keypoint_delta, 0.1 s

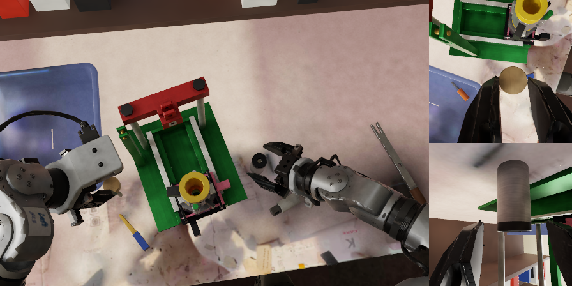R 83 843 206, -65 64 41, -53 0 -85, 54. L -153 674 129, 44 88 20, 46 -3 -89, 24. Camera 899, 0 96 27, 100 0 0

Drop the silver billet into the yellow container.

R500503501498500496502500504 L500500500489501521511500479
